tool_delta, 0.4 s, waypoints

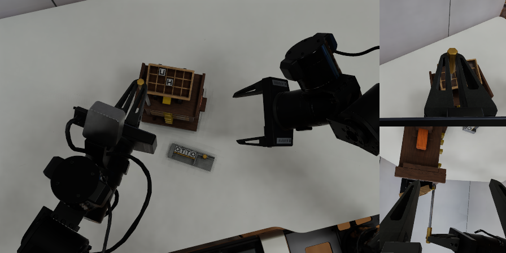R 90 679 154, -67 74 4, 5 10 -99, 76. L -76 583 175, 34 16 93, 94 -1 -34, 10. Camera 839, 0 98 20, 100 0 0

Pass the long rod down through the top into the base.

R500500500500500500501 L485500503500498499497
